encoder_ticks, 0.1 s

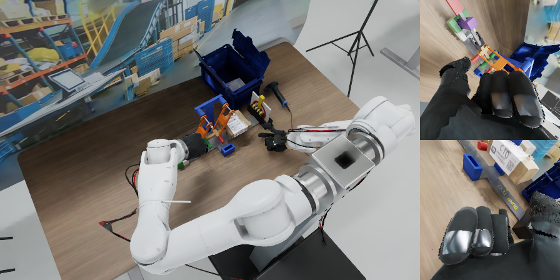R joints -91 -35 37 -118 98 -14 -53, 357 -164 75, 97 24 1, 1 -7 100, 49, tips -27 -111 194, -21 -178 194, -19 -128 102, 4 -122 105, 16 -120 95. L joints 48 -24 -29 -102 106 -36 38, 415 161 173, 33 -7 -94, 8 -99 10, 41, tips -25 108 195, -25 164 199, -21 118 118, -1 114 120, 10 115 110. Camera -109 453 1187, 43 -31 -85, -58 -81 0
1017,1648,2466,704,3166,1884,1440,49,-27,-111,194,-21,-178,194,-19,-128,102,4,-122,105,16,-120,95,2591,1774,1721,892,3253,1634,2476,41,-25,108,195,-25,164,199,-21,118,118,-1,114,120,10,115,110

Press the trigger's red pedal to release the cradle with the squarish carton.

1017,1648,2466,704,3166,1884,1440,51,-26,-111,194,-20,-177,194,-19,-128,102,4,-122,105,16,-120,95,2505,1730,1725,1049,3274,1495,2563,44,-24,109,195,-25,164,199,-21,118,118,-1,114,120,10,115,110
